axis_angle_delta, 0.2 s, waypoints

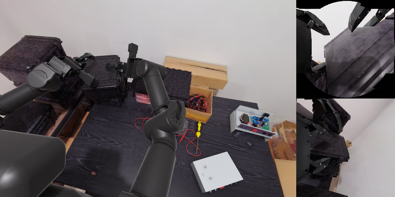R 679 106 295, 39 81 -44, 51 -59 -62, 80. L 660 249 304, 78 8 -63, -58 50 -65, 108. Camera 89 -242 861, 58 13 -81, 21 -98 0

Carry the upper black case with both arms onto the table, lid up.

right position: -5.3 0.4 2.2; rotation: 0.80 -0.02 0.60 3.2; gripper: 7.5
left position: -3.3 -3.7 1.5; rotation: -0.23 -0.30 -0.92 3.9
